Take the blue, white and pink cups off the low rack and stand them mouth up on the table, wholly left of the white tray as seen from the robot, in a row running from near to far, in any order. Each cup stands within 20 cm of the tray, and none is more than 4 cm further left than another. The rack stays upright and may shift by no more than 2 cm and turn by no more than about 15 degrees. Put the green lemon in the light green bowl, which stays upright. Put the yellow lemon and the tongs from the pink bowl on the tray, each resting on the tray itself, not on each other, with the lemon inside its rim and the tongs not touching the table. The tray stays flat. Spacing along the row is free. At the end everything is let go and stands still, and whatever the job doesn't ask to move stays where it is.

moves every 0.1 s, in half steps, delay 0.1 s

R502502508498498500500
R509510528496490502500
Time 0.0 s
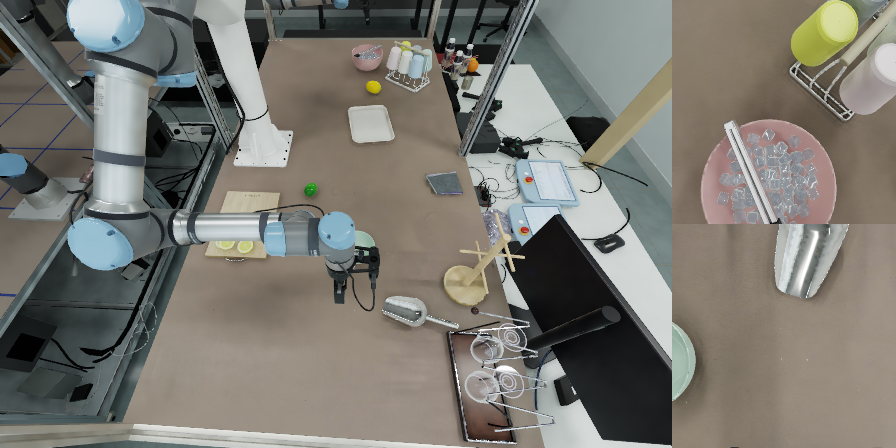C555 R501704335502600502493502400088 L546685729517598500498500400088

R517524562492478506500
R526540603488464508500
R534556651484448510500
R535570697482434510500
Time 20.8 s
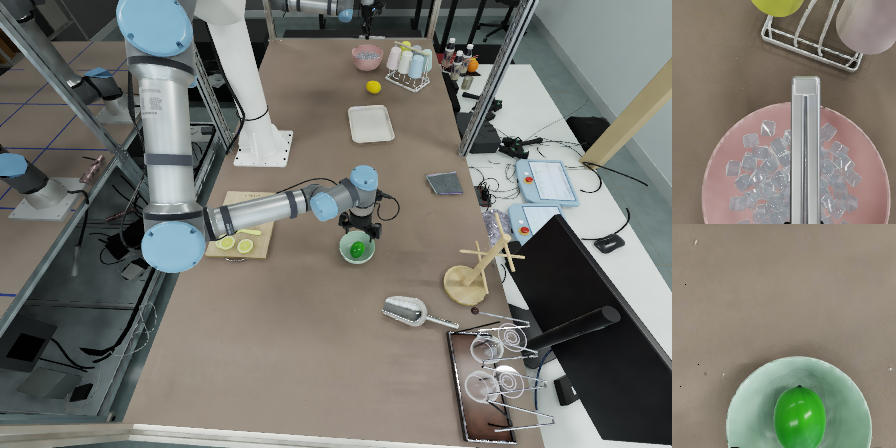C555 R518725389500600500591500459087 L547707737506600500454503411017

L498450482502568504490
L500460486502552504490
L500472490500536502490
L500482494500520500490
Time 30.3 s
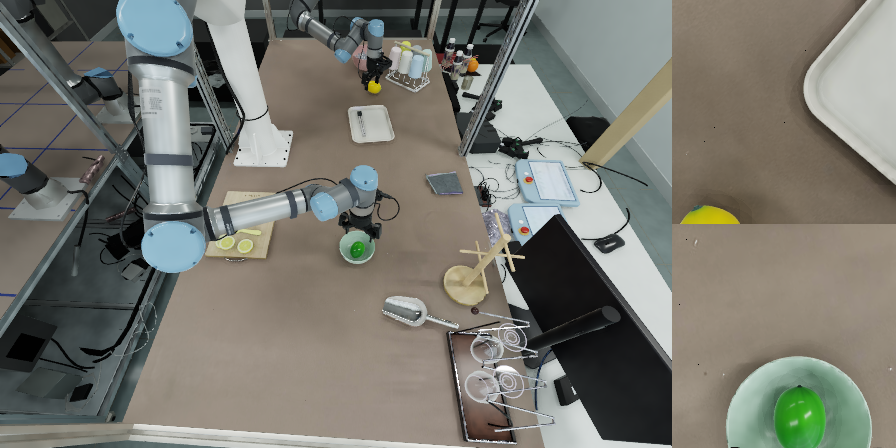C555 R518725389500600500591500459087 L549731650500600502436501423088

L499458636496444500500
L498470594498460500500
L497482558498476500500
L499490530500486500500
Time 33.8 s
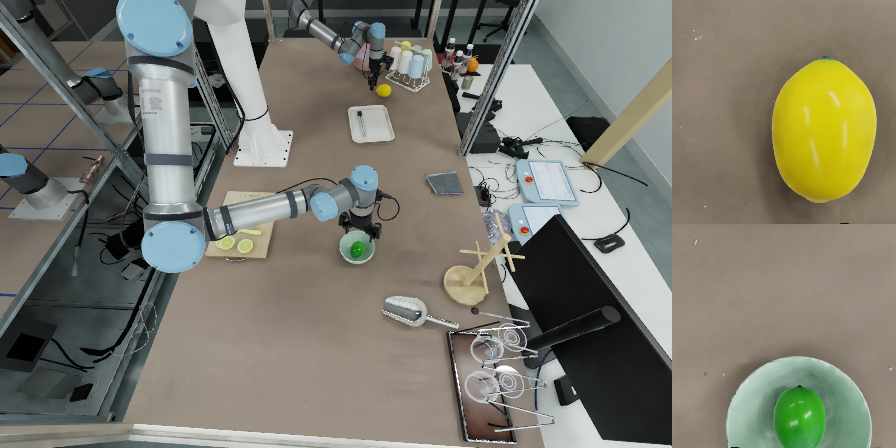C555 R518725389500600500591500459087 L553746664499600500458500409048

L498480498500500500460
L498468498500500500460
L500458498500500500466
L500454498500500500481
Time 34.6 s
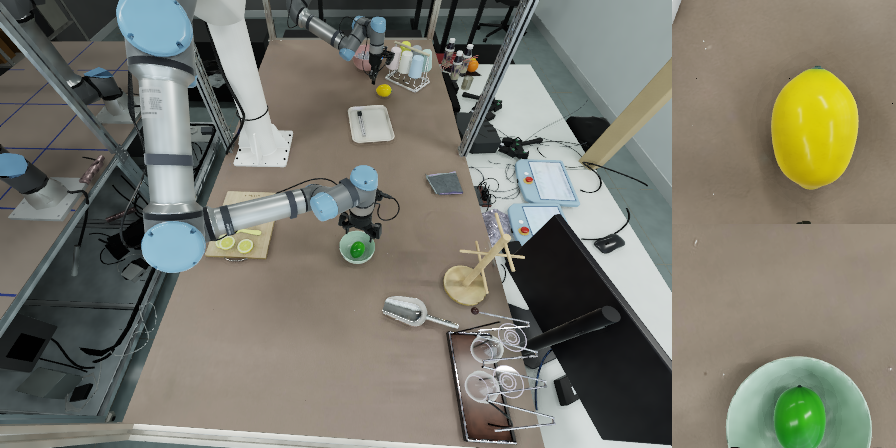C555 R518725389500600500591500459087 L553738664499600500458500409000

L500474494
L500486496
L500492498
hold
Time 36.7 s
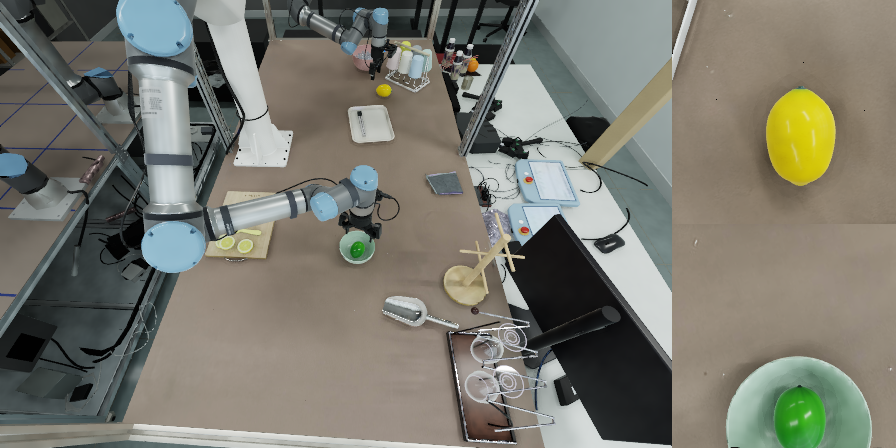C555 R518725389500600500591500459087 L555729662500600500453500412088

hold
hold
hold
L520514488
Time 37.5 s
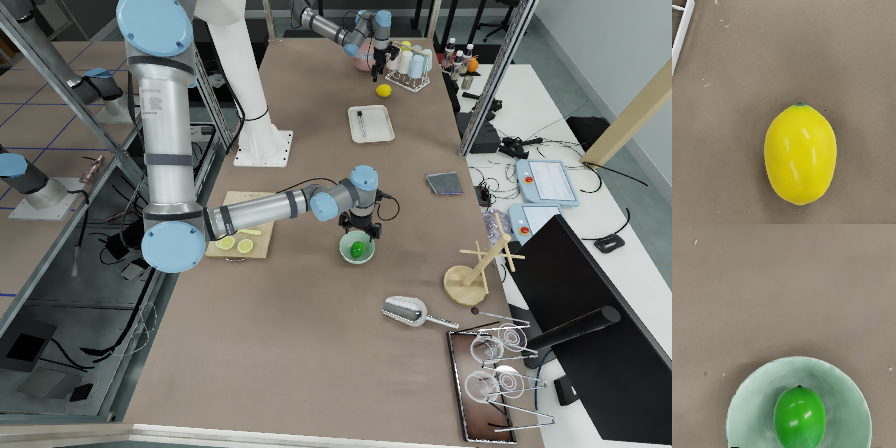C555 R518725389500600500591500459087 L560733659499600500453500412088

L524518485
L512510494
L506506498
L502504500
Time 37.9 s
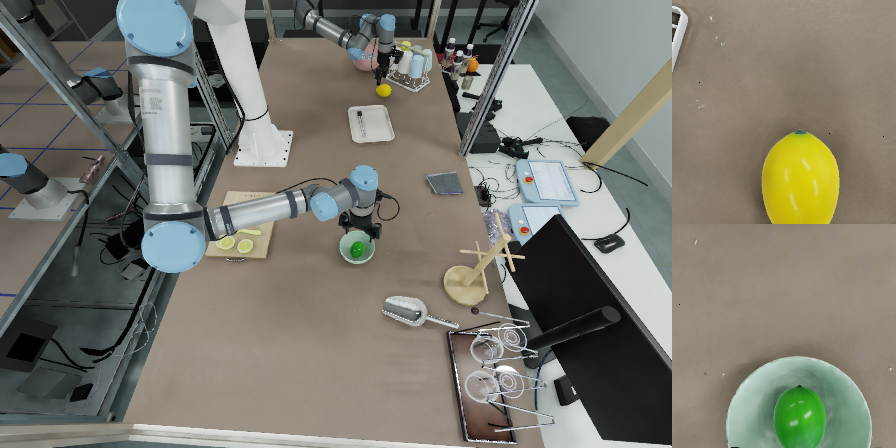C555 R518725389500600500591500459087 L563735657499600500453500412088

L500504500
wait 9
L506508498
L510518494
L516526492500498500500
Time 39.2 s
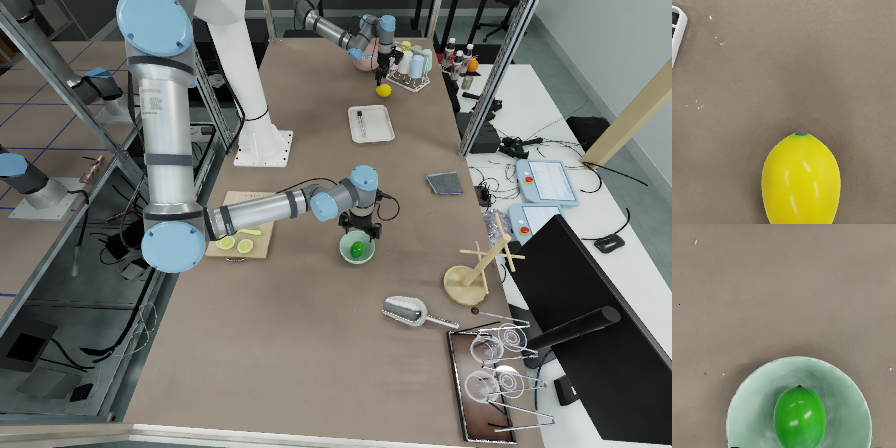C555 R518725389500600500591500459087 L564736657499600500453500412088

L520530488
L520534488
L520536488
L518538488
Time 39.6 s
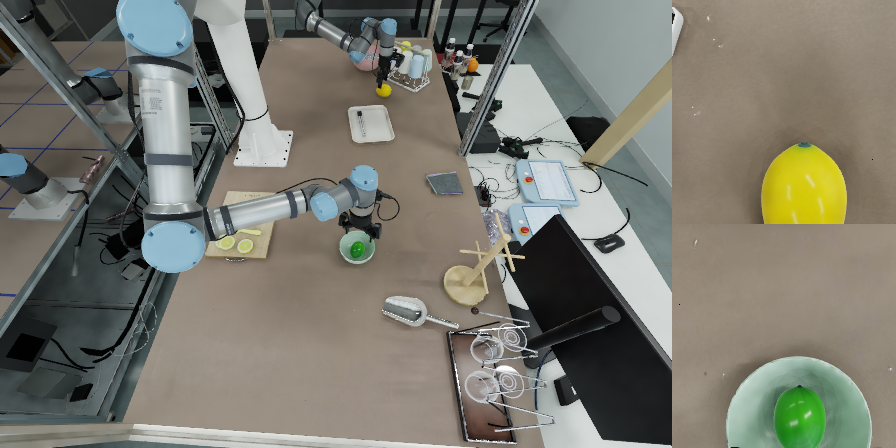C555 R518725389500600500591500459087 L566740656499600500454500411088

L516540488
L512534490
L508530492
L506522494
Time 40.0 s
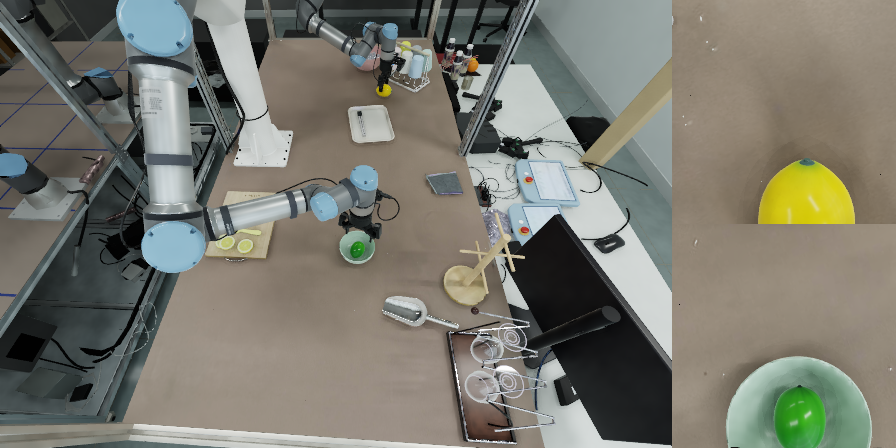C555 R518725389500600500591500459087 L567744655499600500454500411088

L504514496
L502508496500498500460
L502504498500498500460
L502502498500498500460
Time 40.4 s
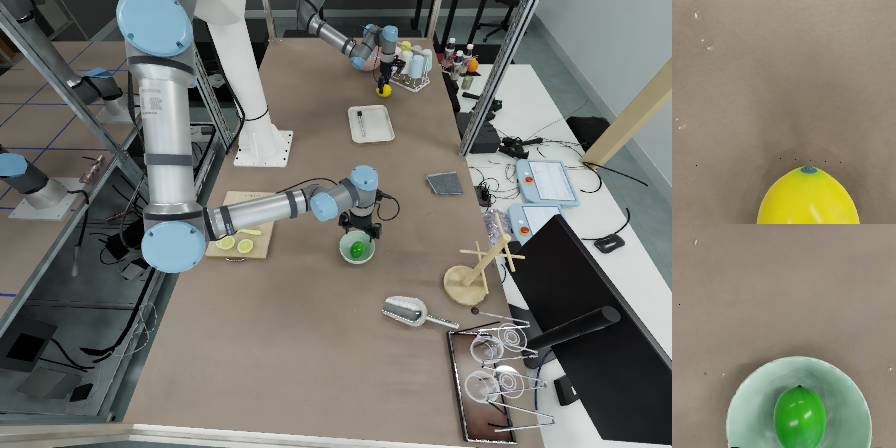C555 R518725389500600500591500459087 L568746655499600500454500411088

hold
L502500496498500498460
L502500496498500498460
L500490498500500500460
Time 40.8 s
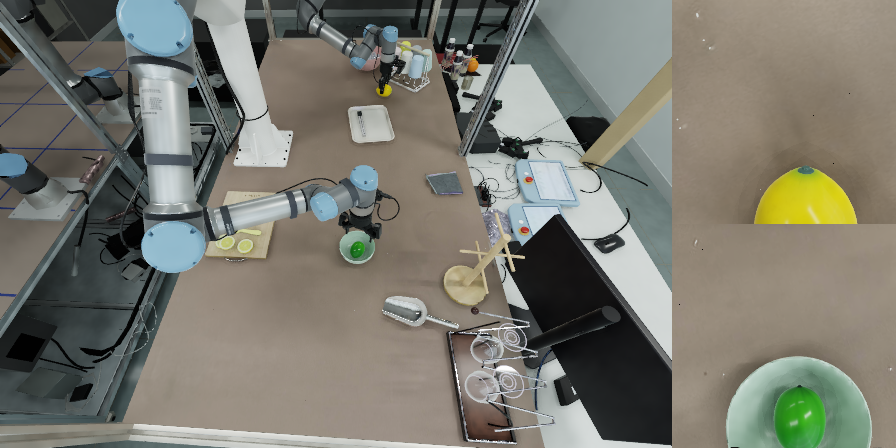C555 R518725389500600500591500459087 L568746655500600500455500411061

L500478500500500500460
L500466500500500500460
L500456498
L502450500
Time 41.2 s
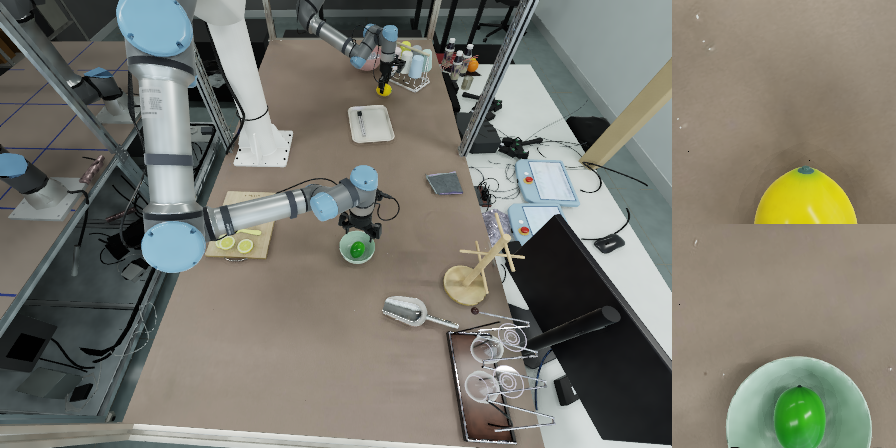C555 R518725389500600500591500459087 L568745655500600500455500411061

L502448500
L500448496
L500448492
L500460492
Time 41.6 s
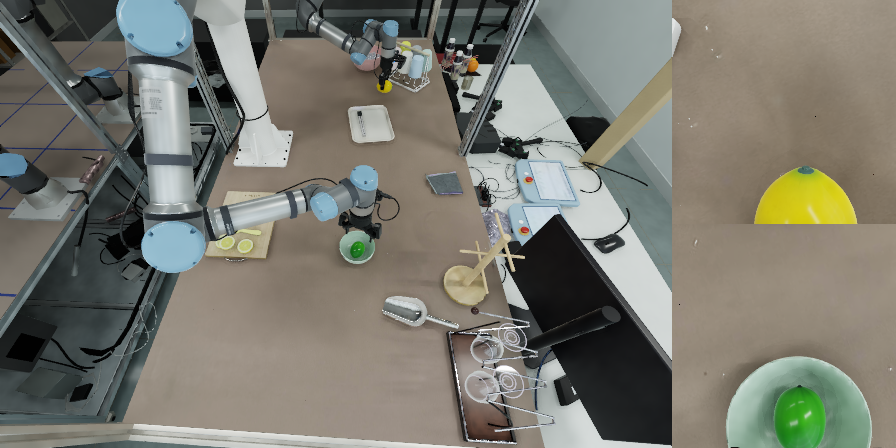C555 R518725389500600500591500459087 L567738654500600500455500411061

L500470494
L500482496
L502488498
L502492498
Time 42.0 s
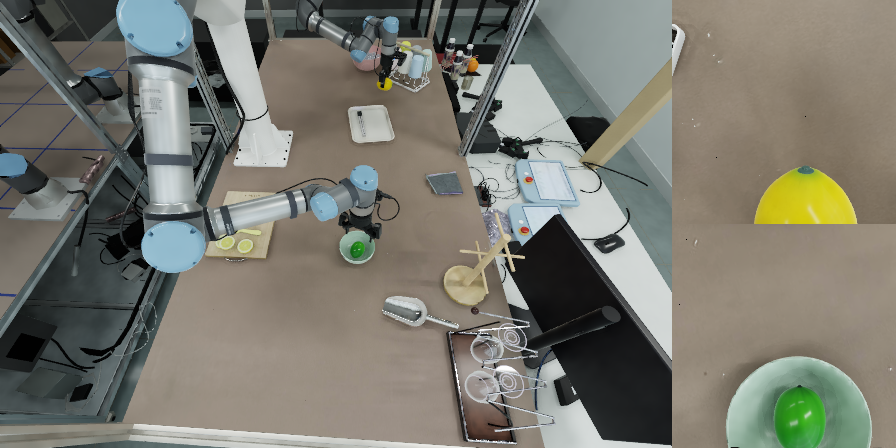C555 R518725389500600500591500459087 L567735654500600500455500411061

L502494500
L502494500
L502494500
L502494500
hold
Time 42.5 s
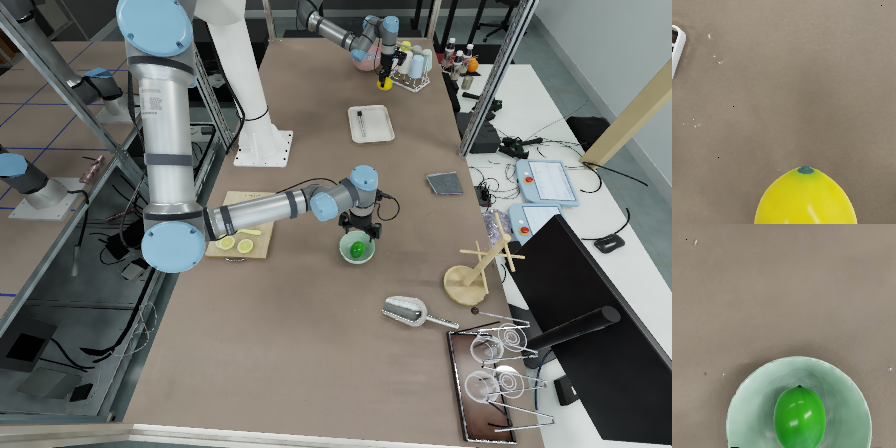C555 R518725389500600500591500459087 L567735654500600500455500411061

hold
hold
hold
hold
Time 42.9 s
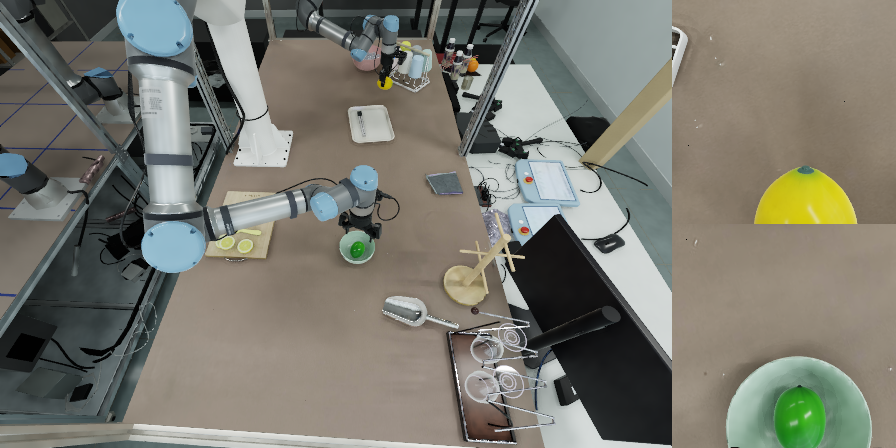C555 R518725389500600500591500459087 L568734654500600500455500411061

hold
L490508422
L456518255502500500490
L454518259
L459512291
L415508204
L426506266
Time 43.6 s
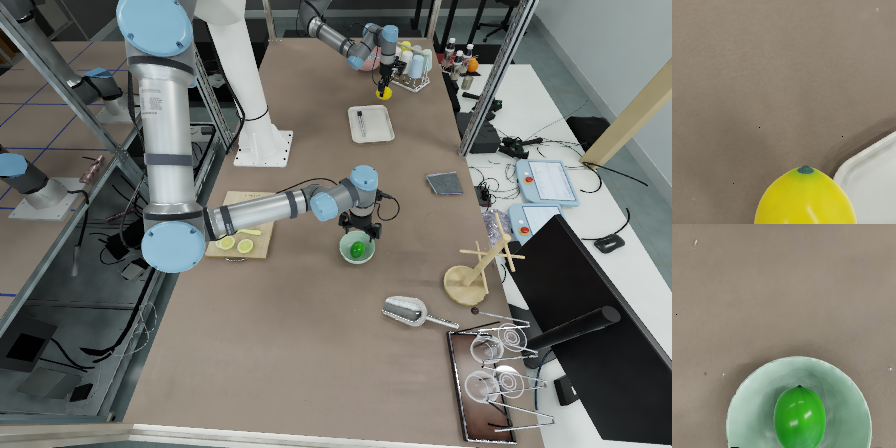C555 R518725389500600500591500459087 L563736626500600501455501411061

L408502238
L427498308
L447498369
L468498423
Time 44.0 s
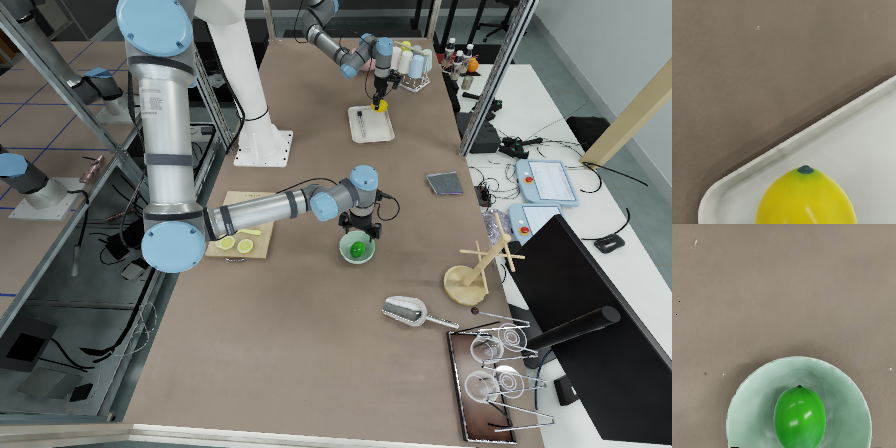C555 R518725389500600500591500459087 L553737598500600501455501411061

L483500458
L489500478
L494500488
L496500492
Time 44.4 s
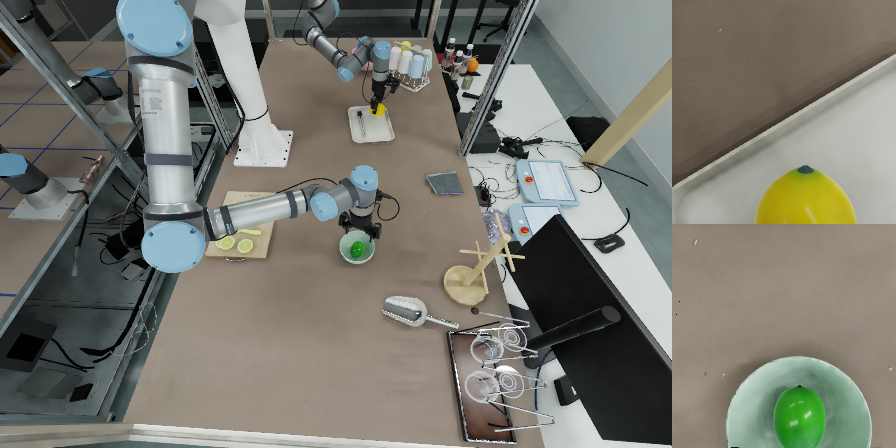C555 R518725389500600500591500459087 L552736594500600501455501411061

L498500494
L498500494
L498500496
hold
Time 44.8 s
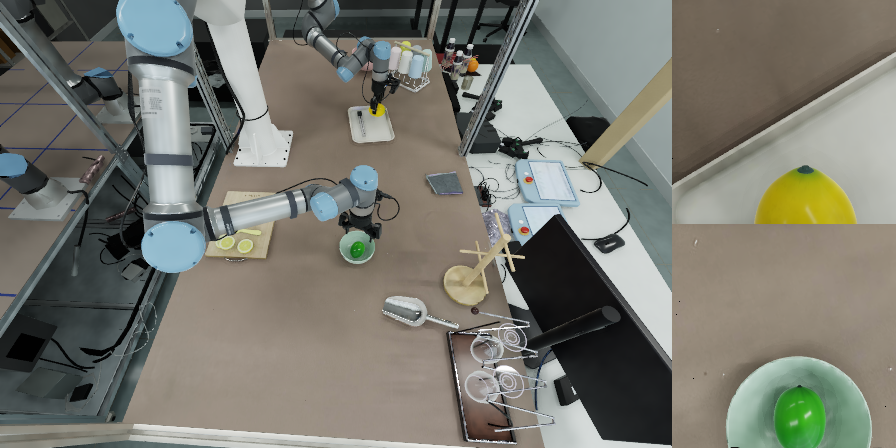C555 R518725389500600500591500459087 L551736594500600501455501411061

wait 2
L498510494
L496518492
L496526492
L498534492
L498536494
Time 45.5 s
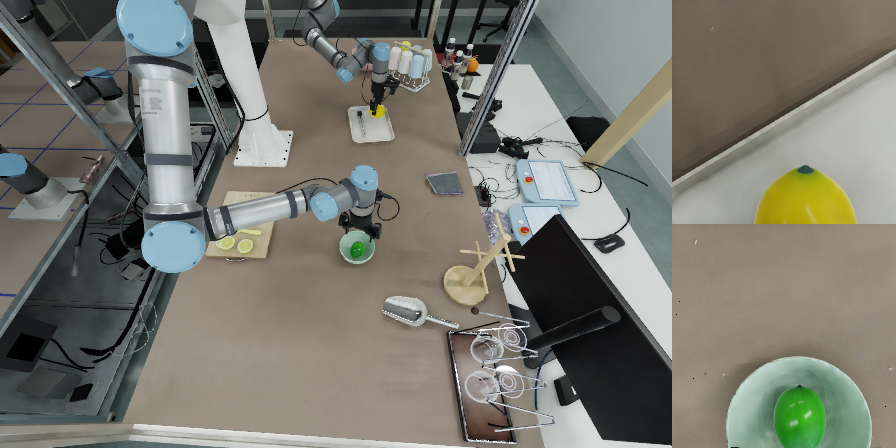C555 R518725389500600500591500459087 L551738593500600501455501411061

L500538496
L500536498
L500532498
L500524500
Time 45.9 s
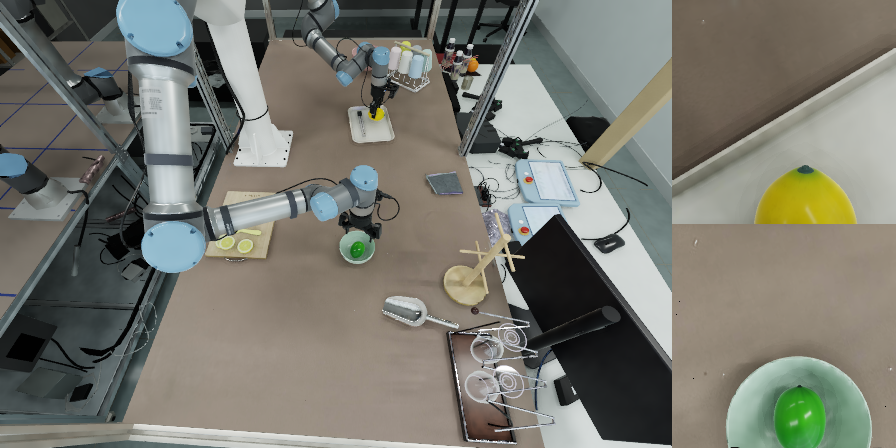C555 R518725389500600500591500459087 L551743592500600501455501411061

L500518500
L500512500498500500527
L502508500498500500527
L502506500498500500527
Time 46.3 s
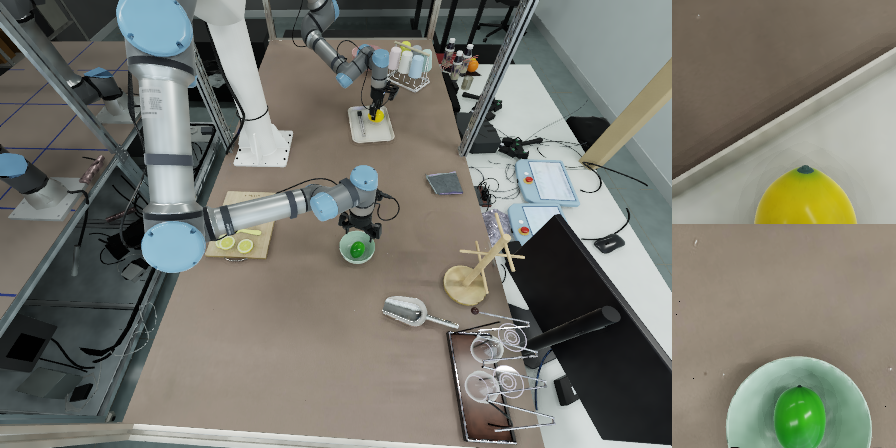C555 R518725389500600500591500459087 L551744592500600500455500411061

L500504502500500500527
L500492502500500500527
L500480504500500500514
L500468504
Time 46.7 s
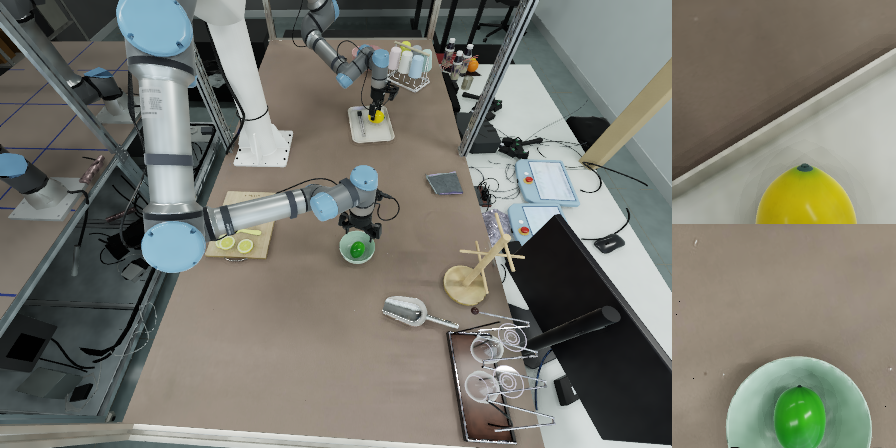C555 R518725389500600500591500459087 L551744592500600500455500411087

L500458504
L502454504
L502452504
L502452504
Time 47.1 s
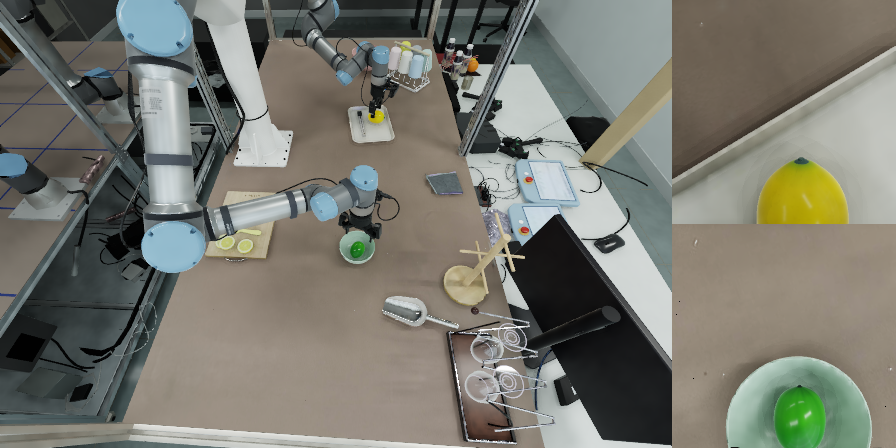C555 R518725389500600500591500459087 L550739592500600500455500411087

L502450504
L504450508500490488500
L506452512501480474500
L506464512501480474500
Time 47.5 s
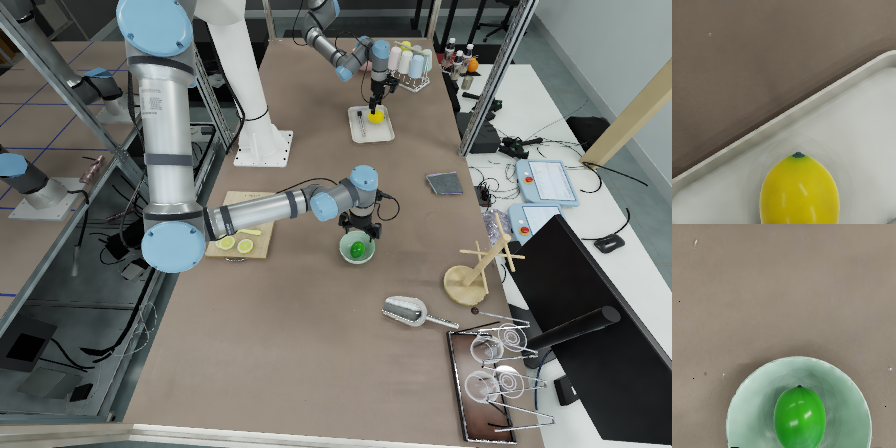C555 R518725389500600500591500459087 L551733592503600500456501410087

L504476510502484480500
L502486504500490488500
L500494502500494494500
hold
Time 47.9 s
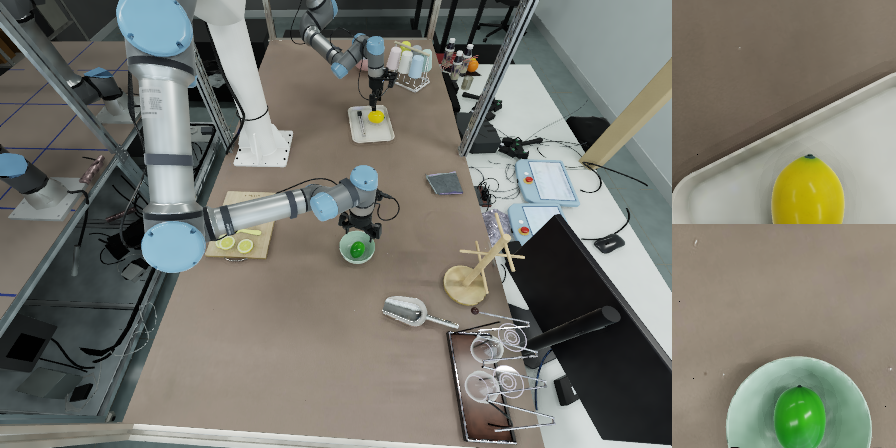C555 R518725389500600500591500459087 L551730593511599501463505407087

hold
hold
hold
hold
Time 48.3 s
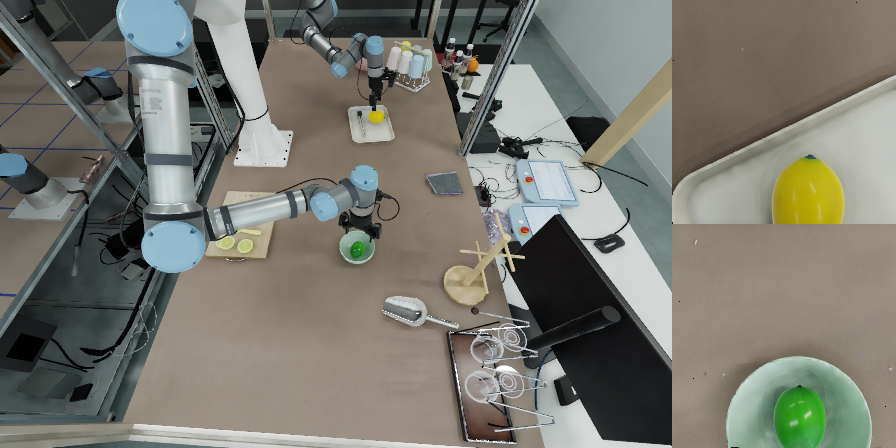C555 R518725389500600500591500459087 L551730593511599501464505407087

L513500524500498496500
L544494587502488484500
L586482678503474466500
L627456781505460448500
L608458747503464454500
L579464688501472464500
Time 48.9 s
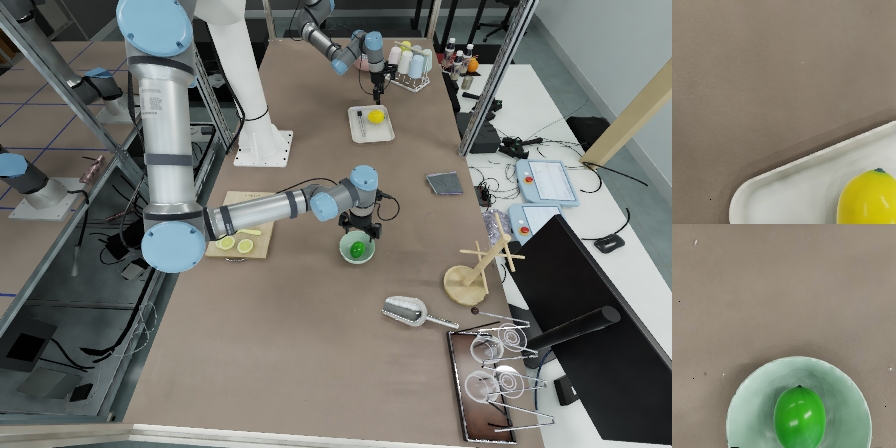C555 R518725389500600500591500459087 L560729611522597504473510404087

L580440736501466456500
L579408802501456442500
L566416764501462450500
L547432701501470460500
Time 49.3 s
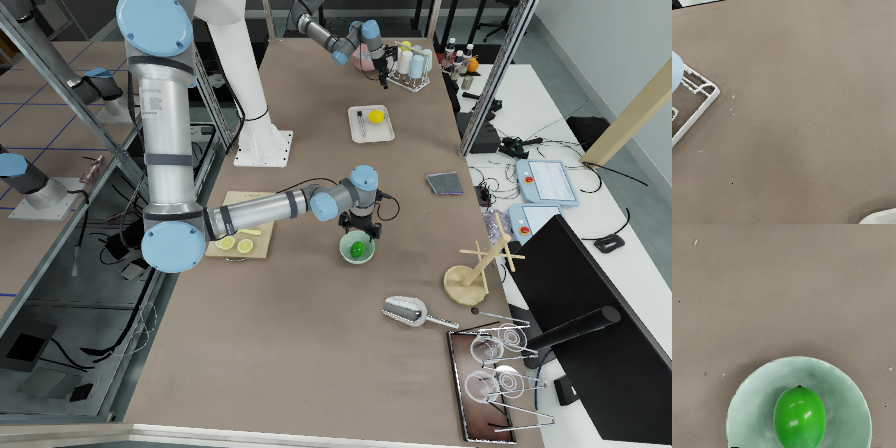C555 R518725389500600500591500459087 L571721645543590510492515401087

L534408729499466454500
L522386758499462448500
L515400718499468456500
L503390718499466454500
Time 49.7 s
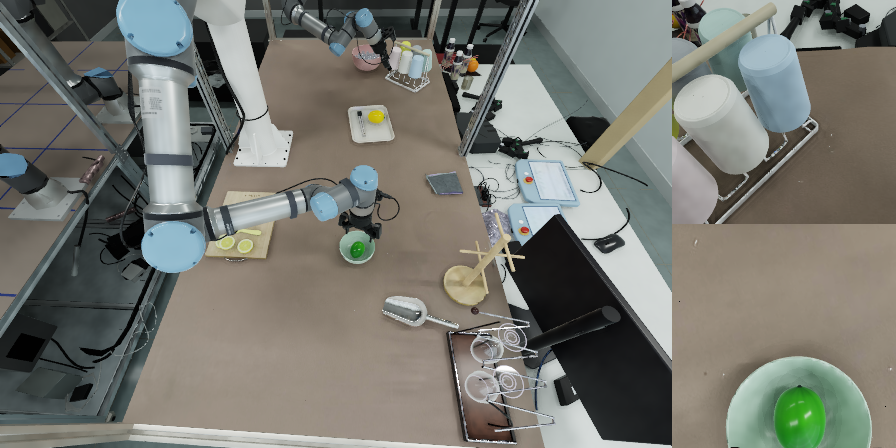C555 R518725389500600500591500459087 L575710673557580517509514401087

L496408672497474462500
L495432622497480472500
L496456578500488482500
L497474542500494490500
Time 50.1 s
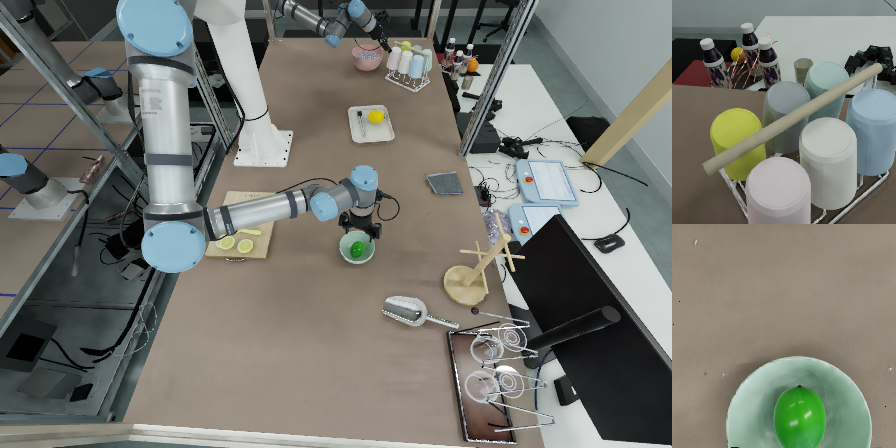C555 R518725389500600500591500459087 L575701692566572523521511403087

L500486520
L500492510
L502496506
L502496504
